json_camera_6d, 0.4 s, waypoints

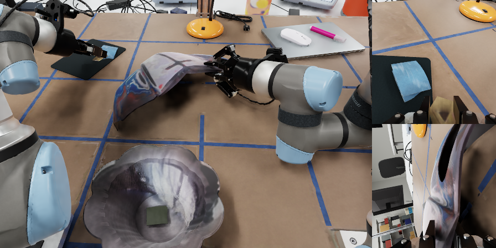R 63 -152 677, -61 -28 74, 14 88 45, 22. L -271 -223 789, 47 -2 88, 85 28 -45, 30. Camera 481, -1 -68 -73
{"right": {"position": [0.063, -0.152, 0.677], "rotation": [0.780, -0.377, 0.500, 0.137, 0.882, 0.452], "gripper": 0.022}, "left": {"position": [-0.271, -0.223, 0.789], "rotation": [0.234, -0.960, -0.150, 0.849, 0.277, -0.450], "gripper": 0.030}}

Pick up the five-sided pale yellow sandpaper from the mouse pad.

{"right": {"position": [0.063, -0.152, 0.677], "rotation": [0.780, -0.377, 0.500, 0.137, 0.882, 0.452], "gripper": 0.000}, "left": {"position": [-0.131, -0.251, 0.770], "rotation": [0.060, -0.978, 0.202, 0.767, -0.084, -0.637], "gripper": 0.000}}
